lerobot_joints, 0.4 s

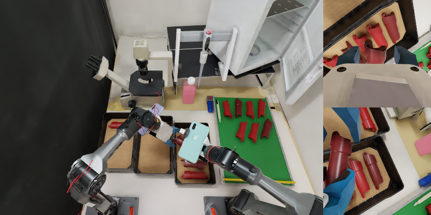R joints 50 59 -46 -17 45 127, 240 -95 145, 54 32 -78, 81 -45 38, 32. L joints -33 92 -80 -16 60 49, 277 -23 156, 19 -44 -88, 81 -44 40, 53. Camera -117 25 1007, 56 2 -83, 1 -100 -2
{"right_j1.pos": 50.0, "right_j2.pos": 58.9, "right_j3.pos": -46.1, "right_j4.pos": -16.7, "right_j5.pos": 44.9, "right_j6.pos": 127.4, "right_grip.pos": 25, "left_j1.pos": -32.9, "left_j2.pos": 92.2, "left_j3.pos": -79.7, "left_j4.pos": -15.8, "left_j5.pos": 60.3, "left_j6.pos": 49.1, "left_grip.pos": 41}

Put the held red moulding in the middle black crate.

{"right_j1.pos": 50.0, "right_j2.pos": 58.9, "right_j3.pos": -46.1, "right_j4.pos": -16.7, "right_j5.pos": 44.9, "right_j6.pos": 127.4, "right_grip.pos": 20, "left_j1.pos": -36.7, "left_j2.pos": 94.7, "left_j3.pos": -79.3, "left_j4.pos": -14.5, "left_j5.pos": 56.9, "left_j6.pos": 45.1, "left_grip.pos": 42}
